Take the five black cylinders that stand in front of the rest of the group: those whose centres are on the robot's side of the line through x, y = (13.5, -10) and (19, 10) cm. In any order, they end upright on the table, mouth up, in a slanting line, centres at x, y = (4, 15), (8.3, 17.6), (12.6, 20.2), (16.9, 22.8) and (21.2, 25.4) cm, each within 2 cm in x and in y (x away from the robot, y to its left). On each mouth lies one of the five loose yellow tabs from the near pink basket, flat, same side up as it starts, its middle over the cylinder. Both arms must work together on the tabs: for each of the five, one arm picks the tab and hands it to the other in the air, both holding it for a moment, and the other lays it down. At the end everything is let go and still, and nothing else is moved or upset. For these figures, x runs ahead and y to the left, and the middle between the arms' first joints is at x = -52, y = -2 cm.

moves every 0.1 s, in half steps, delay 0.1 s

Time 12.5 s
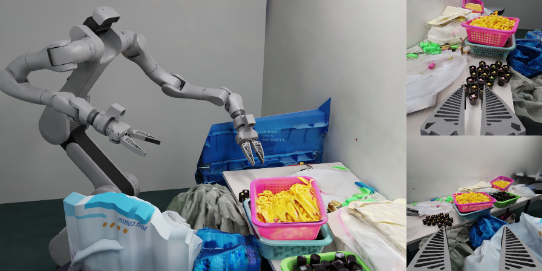C520 R453658642588536469467500406119e306607712 L560704707528561426407500464037e465628812

L511524490
L509518490
L506512494
L504508494
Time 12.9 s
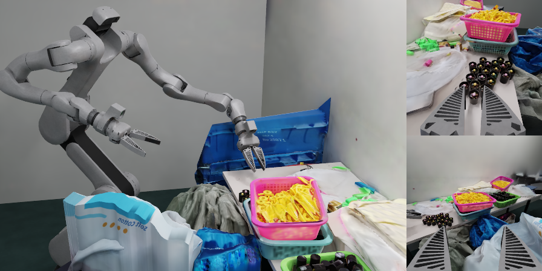C520 R453658642588536469467500406119e306607712 L562709706528561426407500464037e467628808

L504510494
L504510494
L504508494
L504508494
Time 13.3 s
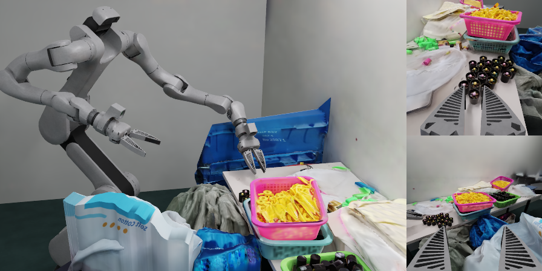C520 R453658642588536469467500406119e306607712 L562711705528561426406500465037e467628806

L506510494
L505504496
L503498497
L503496497
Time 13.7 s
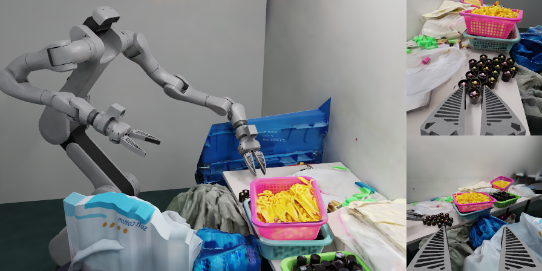C520 R453658642588536469467500406119e306607712 L563713705528561426406500465037e468628805

L504496499
L504498499
L502498499
hold
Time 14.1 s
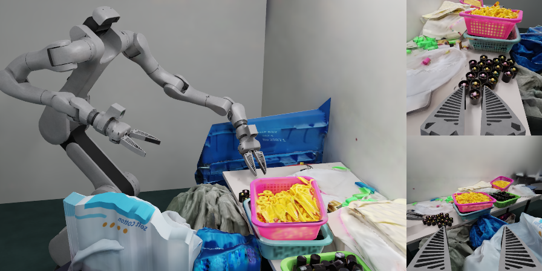C520 R453658642588536469467500406119e306607712 L563713705528561426406500465037e468628804

hold
L501504497501502502494
L502510495501502502494
L501508491
L499508490
